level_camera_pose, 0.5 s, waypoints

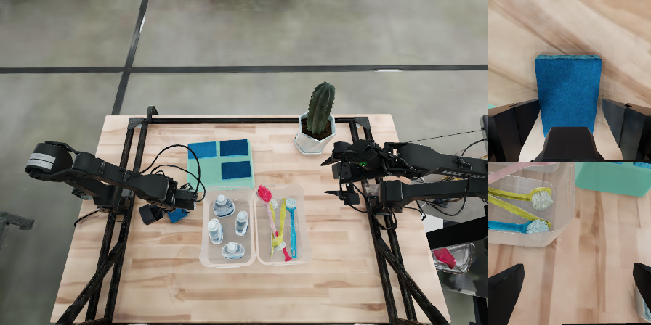R 248 758 301, -60 79 12, -7 -21 98, 79. L -258 912 255, -7 99 11, -85 0 -52, 69. Camera 928, -1 91 42, 100 1 0
R562689325440579512493479598079 L435728314493599511415500448069

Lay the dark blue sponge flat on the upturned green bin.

L436728314494599511415500448046
